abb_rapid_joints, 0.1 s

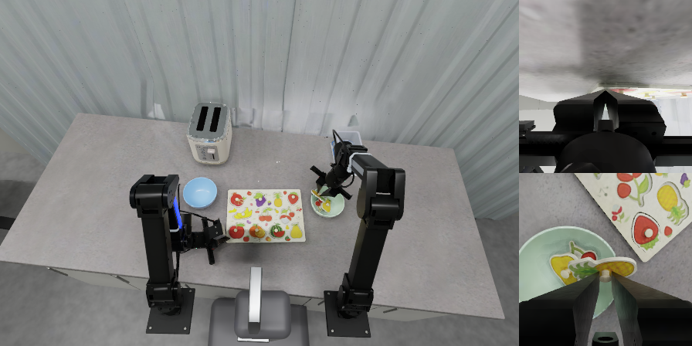R joints -2 123 84 -52 -15 34, 385 -220 96, -4 28 -96, 60 77 20, 12. L joints 2 127 20 40 54 66, 226 123 16, 23 -80 -56, 96 27 1, 0. Camera -104 19 1037, 52 -1 -86, 2 -100 2
T_ROB_R: MoveAbsJ [-1.5,122.6,84.5,-52.4,-15.4,34.2], vmax, fine, tool0;
T_ROB_R: g_MoveTo 11.5;
T_ROB_L: MoveAbsJ [1.9,127.4,20.3,40.1,53.9,66.4], vmax, fine, tool0;
T_ROB_L: g_MoveTo 0.0;

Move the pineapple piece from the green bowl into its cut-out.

T_ROB_R: MoveAbsJ [-0.1,122.2,84.8,-51.9,-17.2,23.7], vmax, fine, tool0;
T_ROB_R: g_MoveTo 0.0;
T_ROB_L: MoveAbsJ [1.8,127.6,20.3,38.7,50.1,66.5], vmax, fine, tool0;
